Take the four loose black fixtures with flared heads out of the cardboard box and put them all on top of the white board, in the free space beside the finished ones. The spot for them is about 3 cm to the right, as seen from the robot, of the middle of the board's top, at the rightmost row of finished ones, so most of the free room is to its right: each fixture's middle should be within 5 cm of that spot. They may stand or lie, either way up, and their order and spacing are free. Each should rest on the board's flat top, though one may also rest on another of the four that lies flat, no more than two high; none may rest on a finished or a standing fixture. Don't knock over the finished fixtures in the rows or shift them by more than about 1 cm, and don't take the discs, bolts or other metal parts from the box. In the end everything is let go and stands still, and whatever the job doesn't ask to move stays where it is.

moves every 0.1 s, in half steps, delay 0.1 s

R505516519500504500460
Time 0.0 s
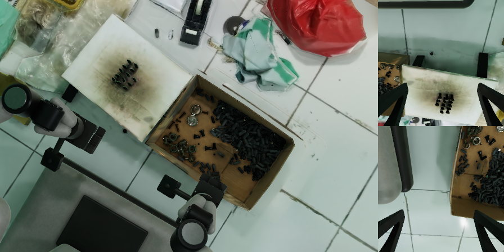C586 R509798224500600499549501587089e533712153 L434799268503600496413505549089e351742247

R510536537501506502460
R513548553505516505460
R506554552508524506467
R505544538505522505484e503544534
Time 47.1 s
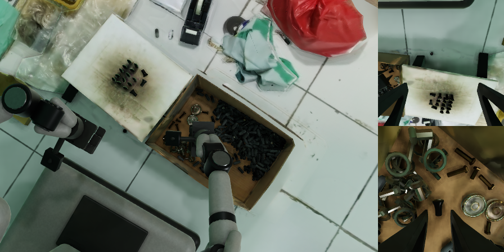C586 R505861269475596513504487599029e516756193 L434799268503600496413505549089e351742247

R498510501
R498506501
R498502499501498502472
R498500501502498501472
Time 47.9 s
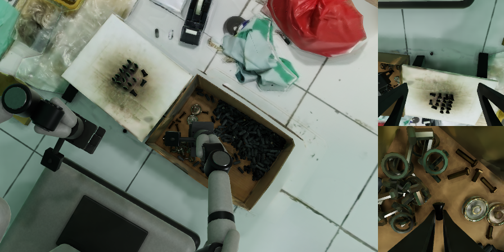C586 R505862269475596514503486599010e515757193 L434799268503600496413505549089e351742247

hold
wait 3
R500484500
R502468499
R501440502501504502492
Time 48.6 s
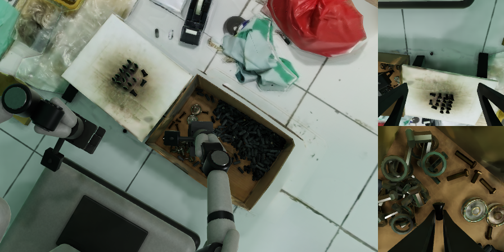C586 R502860270474595514503486599010e516755192 L434799268503600496413505549089e351742247

R519424501499512498492
R508416512499522498492
R490414524498532499492
R465424531496534501492
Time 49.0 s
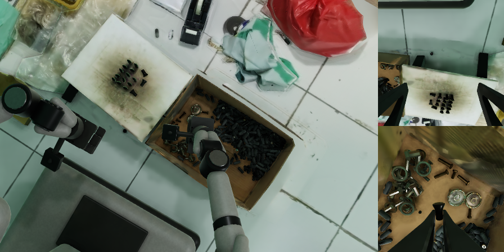C586 R502842274478596518522487597010e521749190 L434799268503600496413505549089e351742247

R452432536497534503492
R448450538499534502492
R437456543501530502492
R450466535501522502492
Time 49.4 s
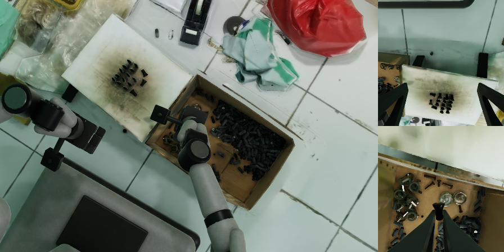C586 R495834279482596519542490590010e520747192 L434799268503600496413505549089e351742247

R450470537501522504492
R450470545501528502492
R451474541501522502492
R438482538501520504492
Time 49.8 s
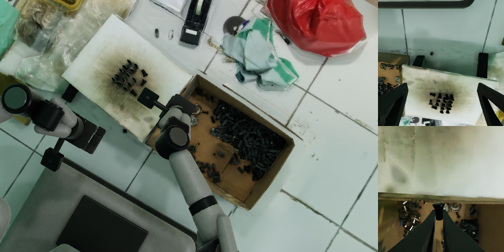C586 R484828287484596522557491582010e513750200 L434799268503600496413505549089e351742247

R444488539499528502492
R455490533499526502492
R441492535501516504492
R450498535501514504492
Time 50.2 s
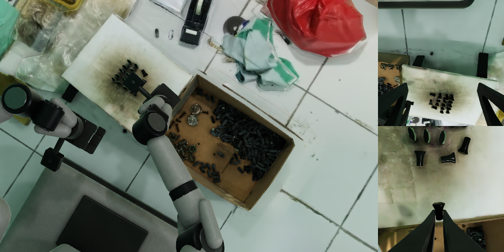C586 R476826293487596523568492573010e506753206 L434799268503600496413505549089e351742247

R457504531499514502492
R467500524501510502492
R478506519
R487516512
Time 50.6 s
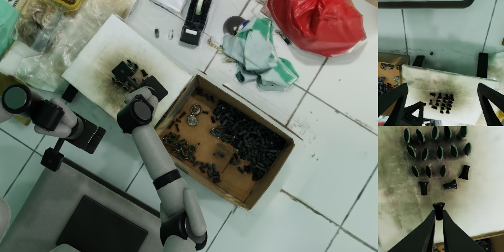C586 R470828297488597523573493568010e498755211 L434799268503600496413505549089e351742247

R490522509
R487514512
R489504512
R496502507
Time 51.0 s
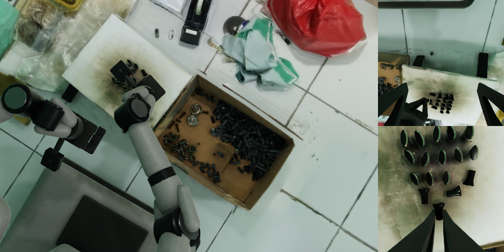C586 R468831298488597522574494567010e495755212 L434799268503600496413505549089e351742247

R500508506
R501512504
R501512504
R498508507
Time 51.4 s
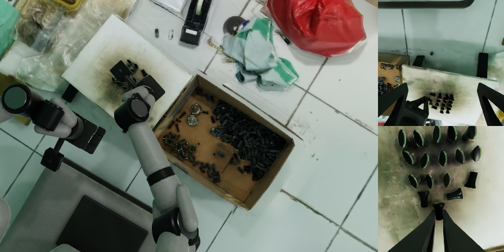C586 R468834298488597522574494567010e494756213 L434799268503600496413505549089e351742247

R500504506
R497500505
R500498506
R500498506
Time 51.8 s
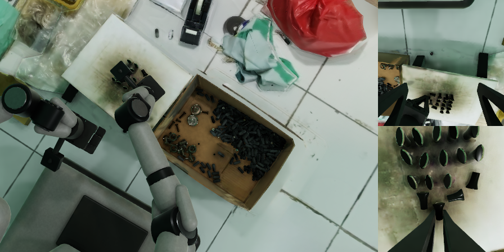C586 R468834298488597522574494567010e494756213 L434799268503600496413505549089e351742247

R500498506
R499498504
hold
hold
hold
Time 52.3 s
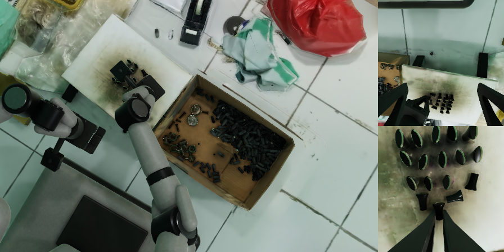C586 R468834299488596523574493567010e494756213 L434799268503600496413505549089e351742247

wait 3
R500500500500502500514
R502500499500502500510
R500500500500502500508
hold
hold
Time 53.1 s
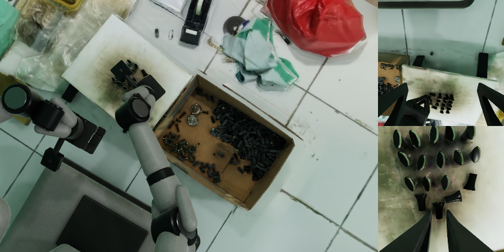C586 R468834299488596524574493567018e494757212 L434799268503600496413505549089e351742247

hold
R498494501
R498488501
R500480500
R503474497
R508460492498500499540
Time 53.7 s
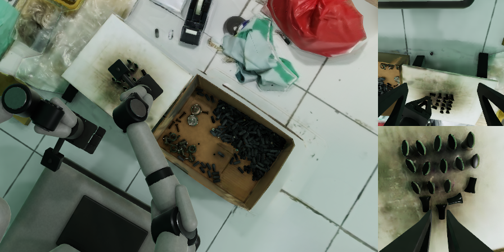C586 R466829300487596525574493566025e496755212 L434799268503600496413505549089e351742247

R518452482497500497540
R530442458497500497529
R539436439498498499509
R548446434
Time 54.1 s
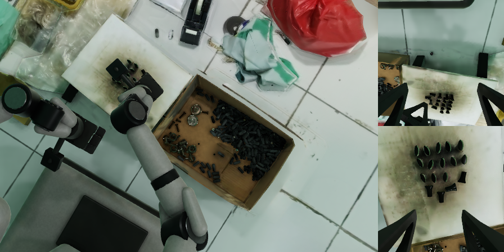C586 R468816294486596526574493567059e502753209 L434799268503600496413505549089e351742247

R551458438
R530482460
R514498482
R506506492
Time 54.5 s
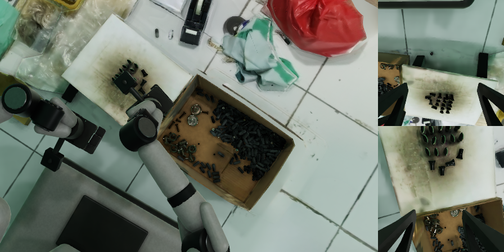C586 R474810288487596525574492567059e511751203 L434799268503600496413505549089e351742247

R502506493
R502506493
R502506493
R500504494
R501504496
hold
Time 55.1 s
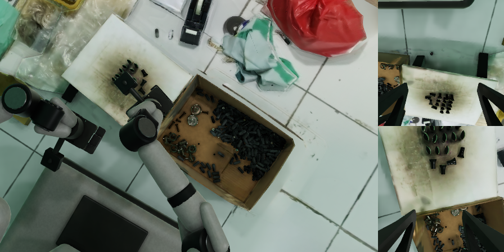C586 R474811287487596524574493567059e511751203 L434799268503600496413505549089e351742247

hold
hold
hold
hold
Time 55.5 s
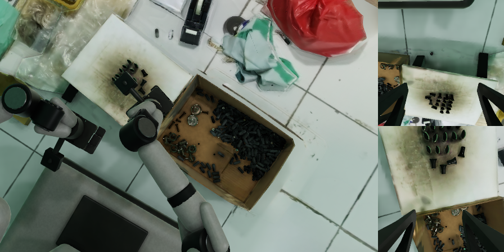C586 R474811287487596524574493567059e511751203 L434799268503600496413505549089e351742247

hold
hold
hold
hold
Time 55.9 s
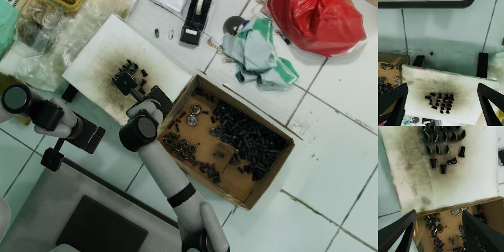C586 R474811287487596524574493567059e511751203 L434799268503600496413505549089e351742247

hold
hold
hold
hold
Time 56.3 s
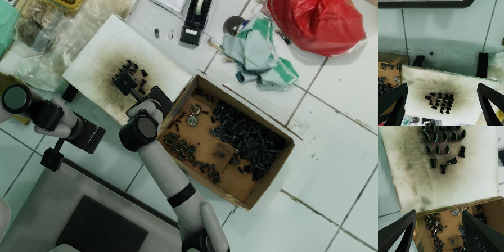C586 R474811287487596524574493567059e511751203 L434799268503600496413505549089e351742247

done
